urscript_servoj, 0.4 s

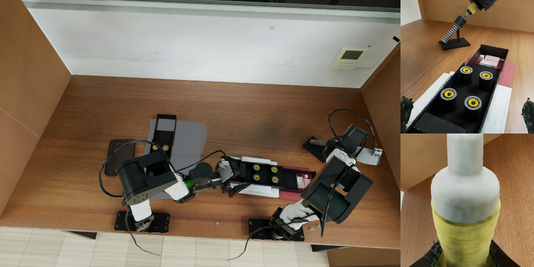R joints -39 89 46 6 19 62, 294 -558 152, 38 -74 -55, -78 6 -62, 26. L joints -60 99 20 70 12 2, 174 -115 138, 31 -94 -14, -95 -32 0, 94. Camera -145 38 925, 52 1 -85, 5 -100 2
servoj([-0.6892, 1.5465, 0.8095, 0.1072, 0.3351, 1.0898]) # right
rq_move(185) # right
servoj([-1.0456, 1.7227, 0.3447, 1.2257, 0.2097, 0.0273]) # left
rq_move(1) # left

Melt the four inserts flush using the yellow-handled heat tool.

servoj([-0.6130, 1.6276, 0.7762, 0.1824, 0.4105, 1.1468]) # right
rq_move(255) # right
